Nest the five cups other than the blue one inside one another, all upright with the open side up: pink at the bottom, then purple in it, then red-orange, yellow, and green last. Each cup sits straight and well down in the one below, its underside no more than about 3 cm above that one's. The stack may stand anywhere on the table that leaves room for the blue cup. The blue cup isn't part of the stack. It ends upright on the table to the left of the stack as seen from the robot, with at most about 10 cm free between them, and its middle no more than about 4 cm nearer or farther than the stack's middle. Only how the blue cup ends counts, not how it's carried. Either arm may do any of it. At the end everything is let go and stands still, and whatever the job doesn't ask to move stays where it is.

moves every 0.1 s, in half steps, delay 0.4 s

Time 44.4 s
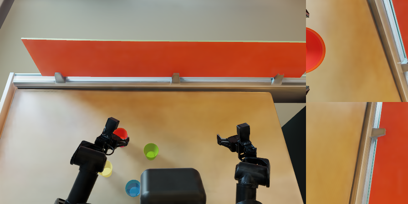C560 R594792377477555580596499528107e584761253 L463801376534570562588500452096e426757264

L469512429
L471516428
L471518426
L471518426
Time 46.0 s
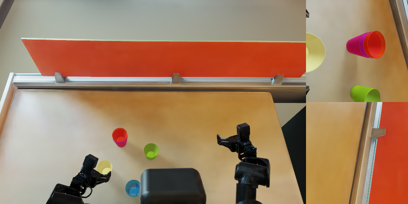C560 R594792377477555580596499528107e584761253 L444804335534570562588500452096e417743221

L494504483
L496504489
L499502494
hold
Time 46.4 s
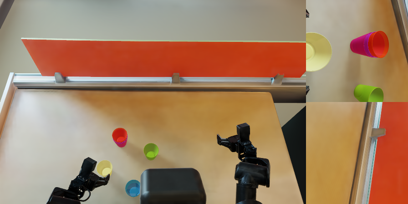C560 R594792377477555580596499528107e584761253 L443804332534570562588500452096e417741218

hold
hold
hold
hold
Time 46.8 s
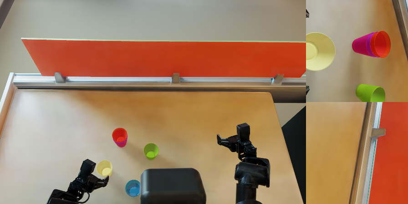C560 R594792377477555580596499528107e584761253 L443805330534570562588500452096e417741217

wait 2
L509520514
L518538529500502498500
L522544536
L520540539
L517530531
L513520522
L507510513500500500464
L503502505500500500464
